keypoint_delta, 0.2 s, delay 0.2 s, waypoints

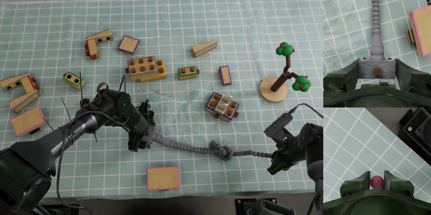R 336 777 160, 2 100 2, -76 2 -65, 24. L -39 791 233, 34 93 -9, -23 -1 -97, 63. Camera 856, 0 93 38, 100 0 0

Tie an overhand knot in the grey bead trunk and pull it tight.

R558499497478501491515500521 L558498494514501545493499465
